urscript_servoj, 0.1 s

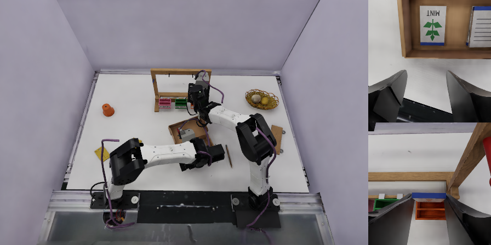R joints 34 117 80 10 32 15, 502 -55 136, 92 0 -39, -1 -100 -3, 43. L joints -73 112 86 -66 -30 -95, 163 -17 78, 46 20 -87, 39 -92 -1, 61. Camera -149 10 974, 50 0 -87, 1 -100 1
servoj([0.5948, 2.0349, 1.3913, 0.1767, 0.5521, 0.2615]) # right
rq_move(134) # right
servoj([-1.2762, 1.9625, 1.4953, -1.1498, -0.5259, -1.6604]) # left
rq_move(82) # left

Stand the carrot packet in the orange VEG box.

servoj([0.5941, 2.0381, 1.3570, 0.1845, 0.5435, 0.2569]) # right
rq_move(168) # right
rq_move(84) # left
